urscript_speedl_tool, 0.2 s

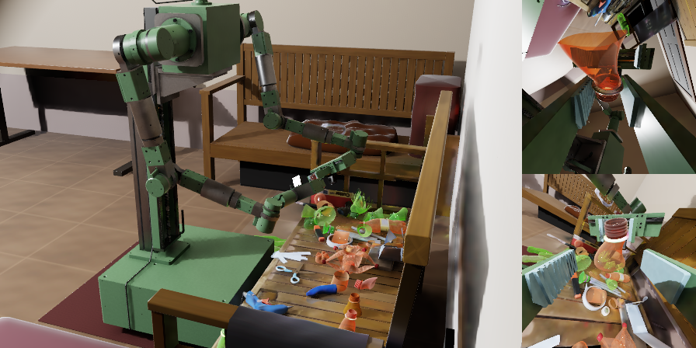R 174 672 1703, 49 15 86, 78 -51 -35, 74. L 187 646 1741, -63 5 -78, 64 -54 -55, 30. Base. Camera 916, 0 34 94, 100 0 0

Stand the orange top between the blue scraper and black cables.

speedl(in_tool([-0.001, -0.010, 0.023, 0.00, 0.00, 0.01]), a=5) # right
rq_move(34) # right
speedl(in_tool([0.000, 0.000, 0.000, 0.00, 0.00, 0.00]), a=5) # left
rq_move(183) # left
set_base([0.000, 0.000, 0.00])
